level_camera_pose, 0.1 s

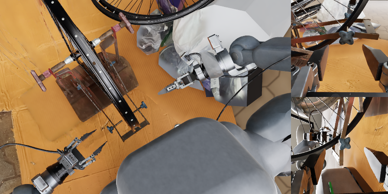R 54 1195 210, -88 26 -40, 17 95 26, 61. L -151 1215 62, 74 15 66, 67 1 -75, 50. Camera 1428, 0 99 16, 100 0 0
R513799302412526460517595526061 L462804266574515566567501425050

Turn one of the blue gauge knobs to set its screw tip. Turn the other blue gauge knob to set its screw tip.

L461802264571518568569501428056
